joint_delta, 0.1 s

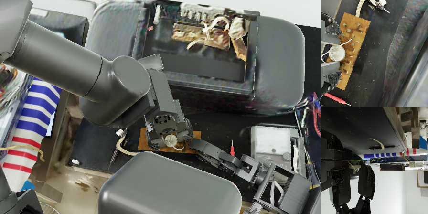R joints 19 -22 -6 -114 66 -65 10, 294 -32 78, 34 93 -15, 6 14 99, 3. L joints 54 154 48 -131 -152 -17 41, 295 24 88, -6 -14 -99, 40 -91 11, 32. Camera 42 8 1016, 34 6 -94, 17 -99 0

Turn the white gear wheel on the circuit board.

R498499501501499500499497 L498499500498504497499517
